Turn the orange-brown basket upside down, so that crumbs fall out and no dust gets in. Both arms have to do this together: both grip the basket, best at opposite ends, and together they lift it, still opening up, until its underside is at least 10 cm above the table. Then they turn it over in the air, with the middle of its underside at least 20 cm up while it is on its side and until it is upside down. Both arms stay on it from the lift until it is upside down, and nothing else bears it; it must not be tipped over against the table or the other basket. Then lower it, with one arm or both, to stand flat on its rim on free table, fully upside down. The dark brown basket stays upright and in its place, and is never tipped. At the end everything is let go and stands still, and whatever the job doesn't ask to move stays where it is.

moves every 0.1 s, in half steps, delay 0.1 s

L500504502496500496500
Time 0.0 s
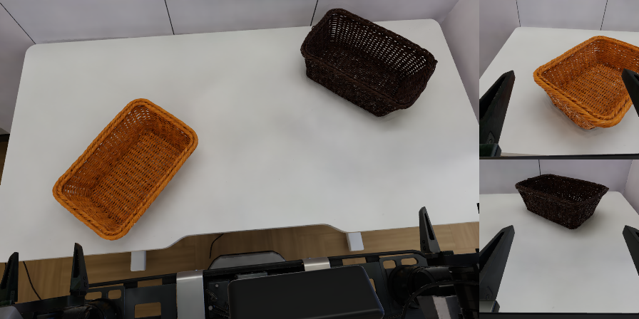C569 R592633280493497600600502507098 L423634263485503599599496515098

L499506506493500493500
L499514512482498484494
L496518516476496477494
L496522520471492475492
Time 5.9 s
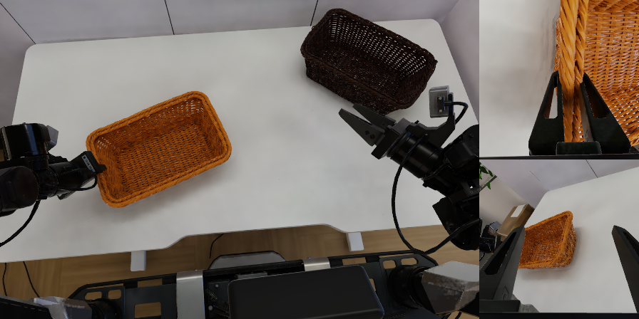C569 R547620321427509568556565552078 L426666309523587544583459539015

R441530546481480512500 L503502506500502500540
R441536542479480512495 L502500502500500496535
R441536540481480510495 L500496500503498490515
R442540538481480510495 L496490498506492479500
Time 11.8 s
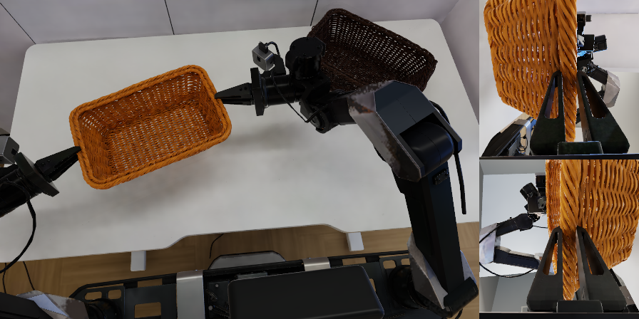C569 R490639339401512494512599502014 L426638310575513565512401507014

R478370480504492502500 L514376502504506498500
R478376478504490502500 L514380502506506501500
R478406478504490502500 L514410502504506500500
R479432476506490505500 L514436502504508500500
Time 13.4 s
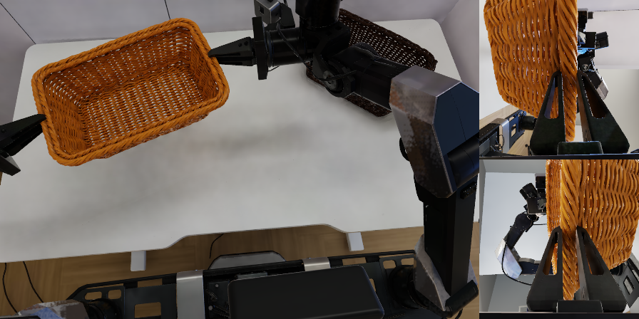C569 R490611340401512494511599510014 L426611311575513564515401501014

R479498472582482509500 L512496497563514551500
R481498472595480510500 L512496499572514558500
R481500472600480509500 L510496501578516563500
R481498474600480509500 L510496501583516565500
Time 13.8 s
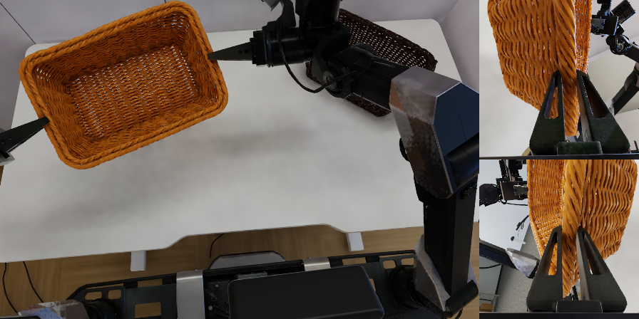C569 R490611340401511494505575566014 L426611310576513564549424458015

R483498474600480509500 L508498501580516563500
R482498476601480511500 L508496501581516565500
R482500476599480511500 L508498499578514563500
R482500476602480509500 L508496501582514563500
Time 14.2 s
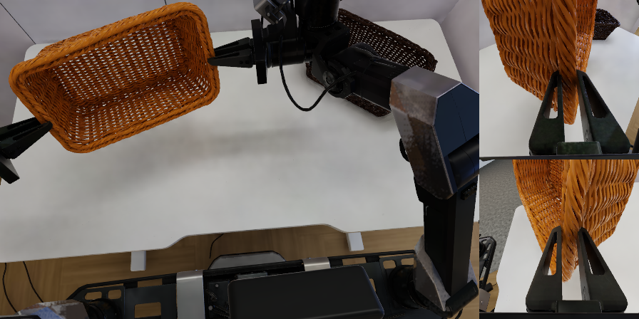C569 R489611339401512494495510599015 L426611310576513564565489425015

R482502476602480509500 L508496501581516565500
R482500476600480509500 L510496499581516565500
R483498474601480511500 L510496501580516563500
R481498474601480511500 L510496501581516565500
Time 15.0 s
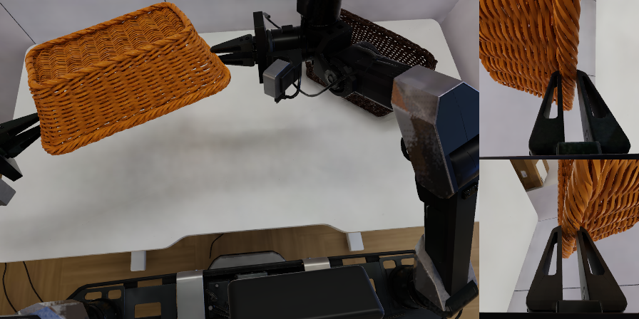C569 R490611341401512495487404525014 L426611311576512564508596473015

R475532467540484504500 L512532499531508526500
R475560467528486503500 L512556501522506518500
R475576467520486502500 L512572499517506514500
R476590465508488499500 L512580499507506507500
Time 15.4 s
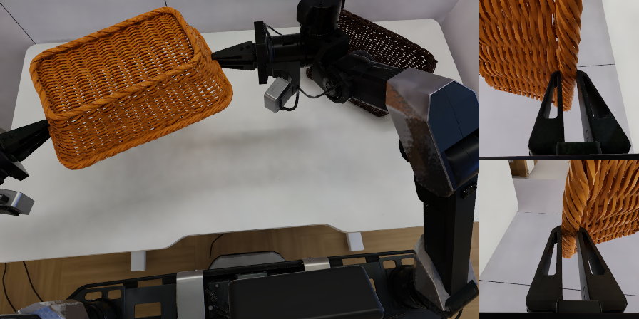C569 R491616341401510496490401497014 L426617310575511565491599493015

R476590465500488498500 L512580499
R476588465498488498500 L512580501
R476586465498488498500 L512578499
R476588465496488498500 L512578499
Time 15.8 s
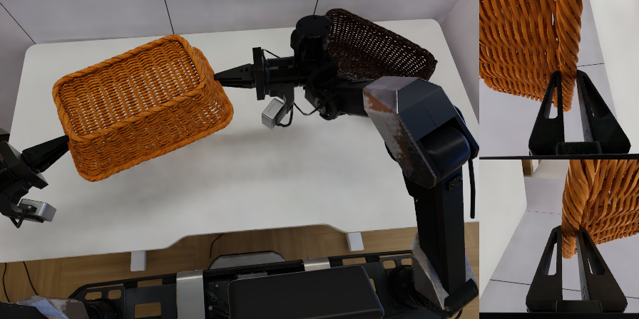C569 R491632342401511496490401494015 L426633311576512564489599495015

R476588465496488500500 L512578499
R476588463498488500500 L512580499
R476588463498488498500 L512580497
R476586463496488498500 L512580497
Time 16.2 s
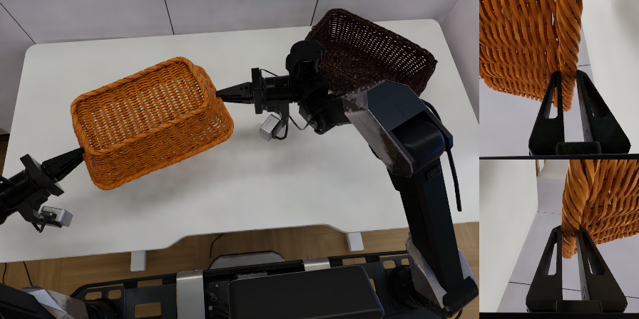C569 R491647342401511496490401494015 L426647311576512564488599495015

R476586463498488498500 L512578497
R476586463498488500500 L512578497
R476586463498488500500 L512578497
R476574463496488498500 L512566497
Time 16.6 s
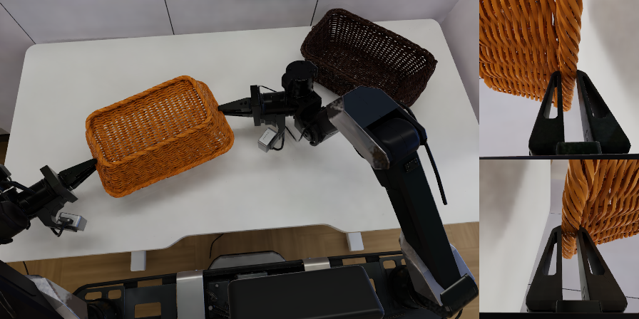C569 R491661342401511496490401494015 L425662311576512564488599496015

R476560461496488498500 L513554495
R482534466498490498520 L505526494500500500519
R487516468500492498520 L499508492502498500519
R487502474500492496535 L500498496498496504534
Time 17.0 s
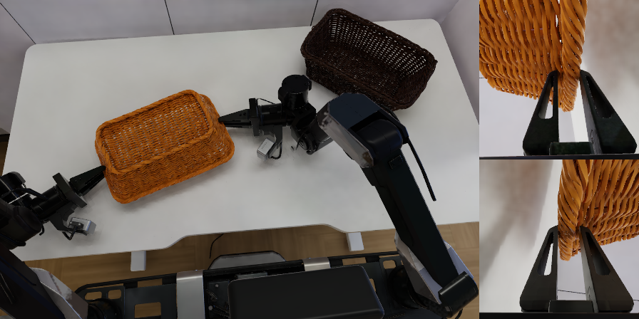C569 R490672340401512494488401496026 L426671310576512564489599494027

R493496489501496492523 L502498500495496508524
R494494499503498488533 L502498504495496512533
R495492506503500486522 L502498504493496511521
R501496510504500480512 L496502504488492517511
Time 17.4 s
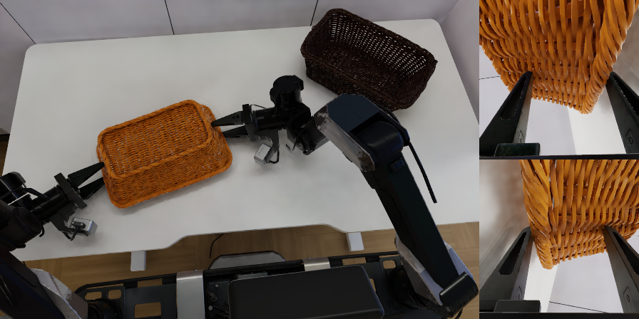C569 R488672336402519489482402495068 L427671310574518565485598490069

R507500513505500474500 L490502503485490523500
R510496515503502472500 L488502503483488526500
R510494517503502472500 L486500502481488524500
R518490518505502474500 L474490501486486521500
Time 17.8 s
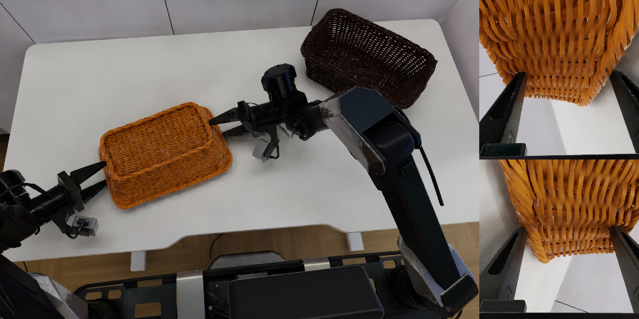C569 R489673337407536490465407493075 L426673309566536566473593476076

R528488521502506478500 L464484498488482519500
R540466524502508482500 L456464495490480517500
R545450529502508484500 L451446491492480515500
R541436531503510486500 L452434495495482513500
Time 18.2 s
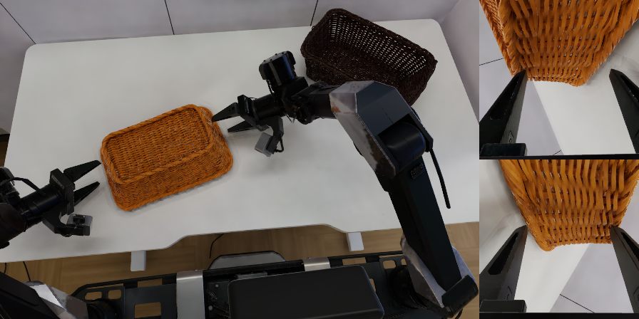C569 R492669338413549491451413492075 L421669308556549567466587464076

R533434528503508488500 L460434498497484512500
R520462516503504494500 L474458503499490508500
R513486513 L483482504501494506500
R511506509 L490500503
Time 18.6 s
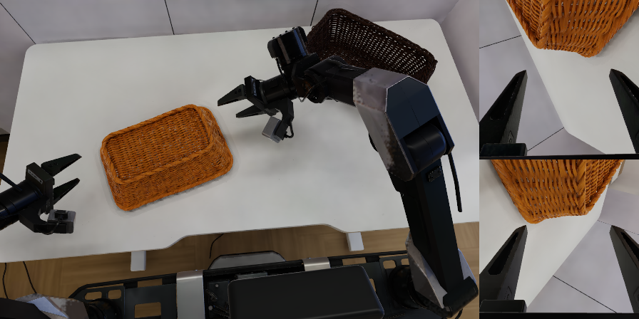C569 R496658341416553495447416491075 L416659307548553569464584460076

R511510507 L492502501
R511510509 L490502501
R511510507 L490502501
R509508507 L494502501
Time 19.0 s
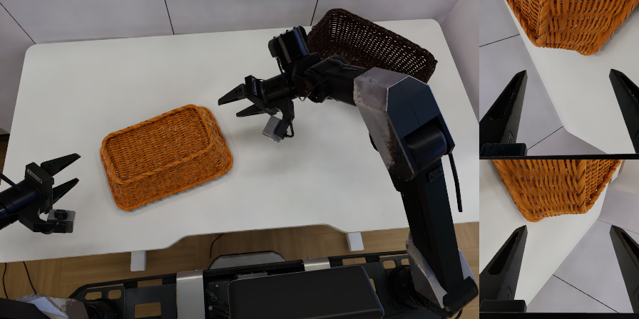C569 R497658342416554495447416491075 L416659307548554569463584460076

R506504503 L496502502
hold
hold
hold
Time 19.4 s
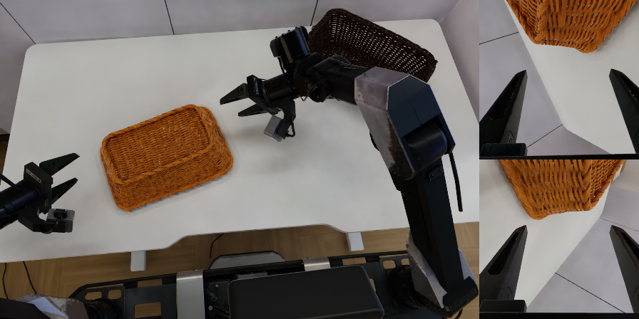C569 R497659343416554496446416492075 L415659307547554570463584459076

hold
hold
hold
hold
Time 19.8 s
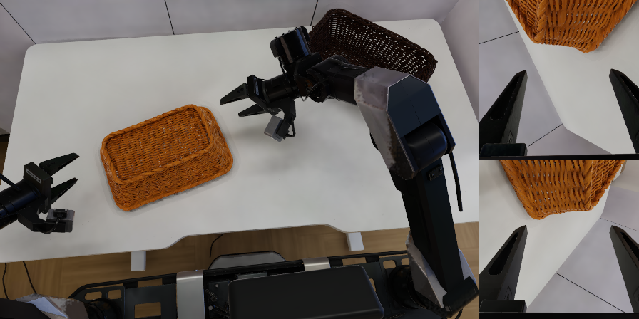C569 R498659343416554496446416492075 L415659307547554570463584459076

hold
hold
hold
hold
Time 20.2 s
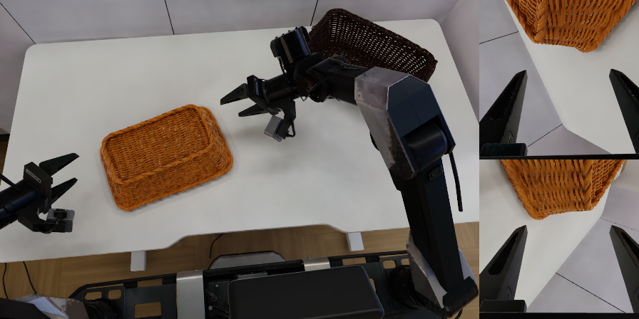C569 R498659343416554496446416492075 L415659307547554570463584459076

hold
hold
hold
hold
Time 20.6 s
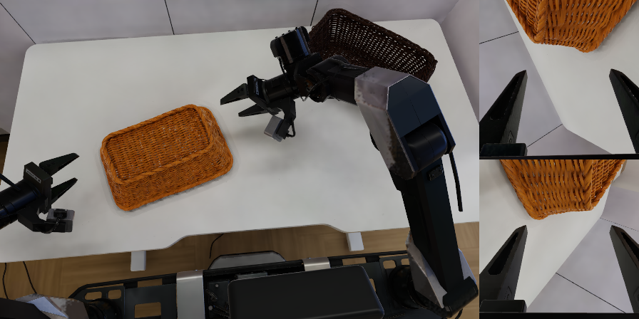C569 R498659343416554496446416492075 L415659307547554570463584459076

done
